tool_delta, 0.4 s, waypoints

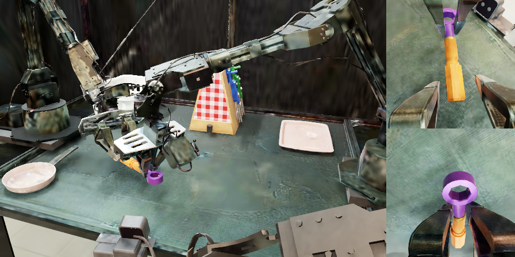R -98 359 603, -12 98 15, -74 1 -67, 13. L -160 352 670, 47 59 -66, -77 -10 -64, 41. Camera 432, 0 40 92, 100 0 0

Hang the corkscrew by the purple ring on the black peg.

R500500500500500500487 L473520450501499500501
